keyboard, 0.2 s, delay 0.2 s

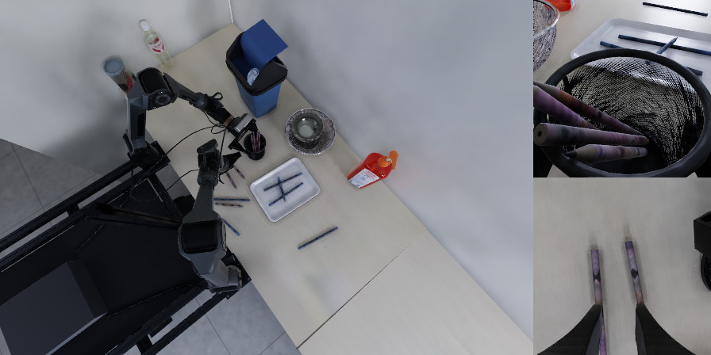R -167 837 274, 3 97 23, 87 -14 47, 25. L -56 844 372, 72 41 -56, -61 0 -79, 86. Camera 911, 0 97 26, 100 0 0

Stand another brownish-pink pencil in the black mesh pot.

R> a2 f5 k4 q1 j1 L> x16
